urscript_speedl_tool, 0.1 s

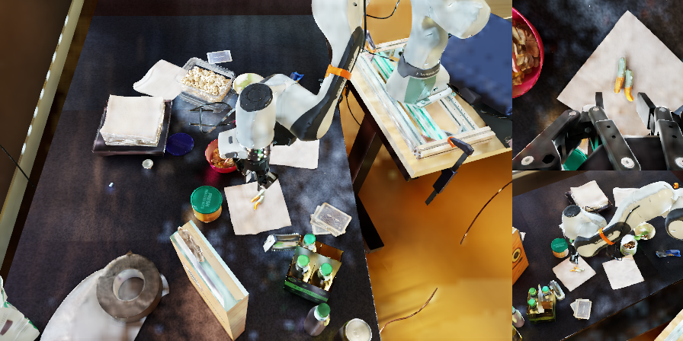R 4 929 564, -1 100 2, 78 2 -63, 41. Camera 1016, 1 84 54, 100 -1 0

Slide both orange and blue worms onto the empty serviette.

speedl(in_tool([0.000, 0.000, 0.000, 0.00, 0.00, 0.00]), a=5)
rq_move(135)
